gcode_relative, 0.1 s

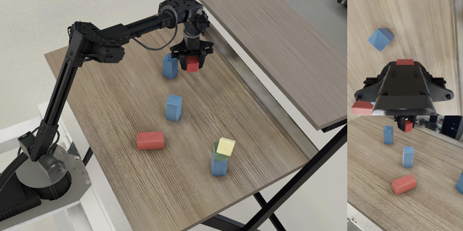R 407 123 79, 0 0 -100, 96 -29 0, 28. Camera -14 -598 870, 30 57 -76, 89 -45 1

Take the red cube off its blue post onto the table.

G91 G1 X0.2 Y-2.5 Z-3.8 A0.0 B0.2 C1.0 S0.0
